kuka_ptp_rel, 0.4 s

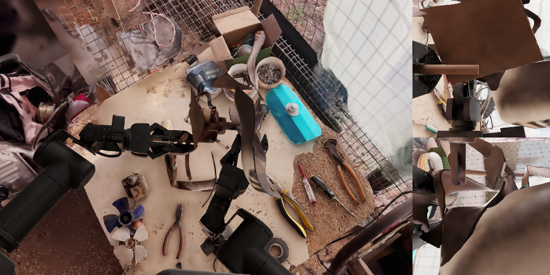R joints -9 -12 56 -96 -11 -2 -74, 471 -60 172, 95 -31 -1, -31 -95 -1, 38. L joints -17 48 -35 -87 35 -17 -58, 424 103 174, 15 -98 -16, -98 -13 -12, 12. Camera 141 17 920, 38 7 -92, 16 -99 -1

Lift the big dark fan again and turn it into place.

R: PTP_REL {A1 -0.83, A2 -4.93, A3 -0.59, A4 -4.38, A5 -3.56, A6 0.84, A7 6.18}
R: GRIP(37.8)
L: PTP_REL {A1 5.01, A2 3.99, A3 1.10, A4 -9.40, A5 -0.08, A6 3.43, A7 11.04}
L: GRIP(0.0)
